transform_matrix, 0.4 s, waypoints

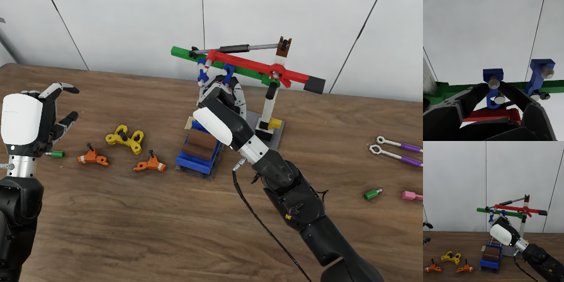R 614 -25 206, 95 -17 26, 18 98 0, 10, tips -7 141 175, -4 171 170, -12 129 110, -34 125 105, -51 127 109. L 531 296 174, 68 -45 -58, 61 -9 78, 39, tips 55 125 171, 50 186 164, 41 132 105, 62 128 97, 78 128 96. Camera 170 -50 759, 46 6 -88, 12 -99 -1
right matrix: 0.261 0.181 0.948 0.614 -0.046 0.984 -0.175 -0.025 -0.964 0.002 0.265 0.206; gripper: 0.010; thumb: -0.007 0.141 0.175; index: -0.004 0.171 0.170; middle: -0.012 0.129 0.110; ring: -0.034 0.125 0.105; little: -0.051 0.127 0.109
left matrix: 0.403 0.615 0.678 0.531 0.890 -0.093 -0.446 0.296 -0.211 0.783 -0.585 0.174; gripper: 0.039; thumb: 0.055 0.125 0.171; index: 0.050 0.186 0.164; middle: 0.041 0.132 0.105; ring: 0.062 0.128 0.097; little: 0.078 0.128 0.096

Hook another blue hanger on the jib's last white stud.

right matrix: 0.277 0.171 0.946 0.616 -0.043 0.985 -0.166 -0.016 -0.960 0.005 0.280 0.203; gripper: 0.000; thumb: -0.007 0.140 0.175
left matrix: 0.405 0.614 0.677 0.531 0.890 -0.095 -0.447 0.296 -0.210 0.783 -0.585 0.175; gripper: 0.044
